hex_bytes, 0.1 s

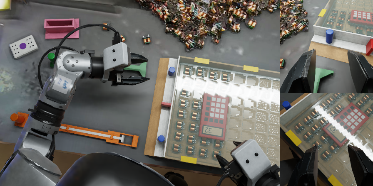R 186 628 21, -38 73 57, 80 -4 60, 40. L 10 657 212, 92 38 8, 10 -2 -100, 41. Camera 724, 0 97 23, 100 0 0

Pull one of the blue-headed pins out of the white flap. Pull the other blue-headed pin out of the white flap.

8157E481A81F7F77CC7EA7F97F48457D57F28137FD
